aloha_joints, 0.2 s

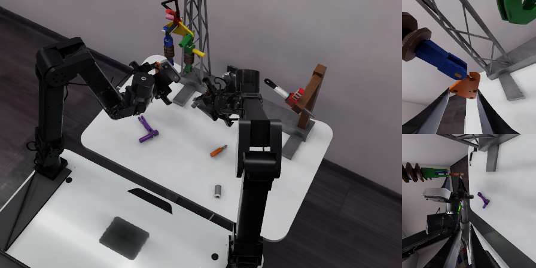R joints 28 102 66 -14 -48 48, 324 4 206, 4 86 -51, -3 -51 -86, 14. L joints -31 105 33 57 -42 35, 412 189 160, 95 20 -23, -2 -71 -70, 49. Camera -399 -397 1233, 51 27 -82, 48 -88 0
[-0.550, 1.832, 0.574, 0.995, -0.740, 0.615, 0.56, 0.480, 1.780, 1.159, -0.247, -0.833, 0.845, 0.16]

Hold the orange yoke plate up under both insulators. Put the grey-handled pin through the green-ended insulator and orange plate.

[-0.551, 1.863, 0.571, 1.015, -0.740, 0.614, 0.09, 0.480, 1.780, 1.159, -0.247, -0.833, 0.845, 0.00]
